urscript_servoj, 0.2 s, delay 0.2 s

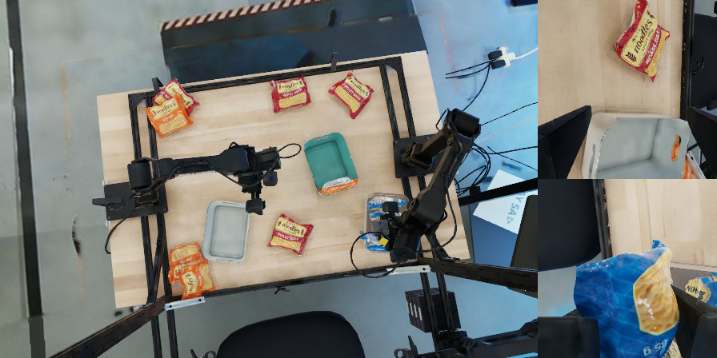R joints 56 81 69 -57 6 63, -252 -267 184, -23 29 -93, 96 -11 -27, 33. L joints 3 103 82 -58 34 -1, -84 85 154, -55 -17 -82, -84 6 55, 79. Camera -209 74 1448, 15 -2 -99, -15 -99 0
servoj([0.9751, 1.4102, 1.2063, -0.9996, 0.1060, 1.1056]) # right
rq_move(150) # right
servoj([0.0510, 1.7994, 1.4393, -1.0176, 0.5899, -0.0142]) # left
rq_move(2) # left

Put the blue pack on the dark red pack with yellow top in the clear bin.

servoj([1.0095, 1.3350, 1.1204, -1.0235, 0.0903, 1.3195]) # right
rq_move(255) # right
rq_move(0) # left
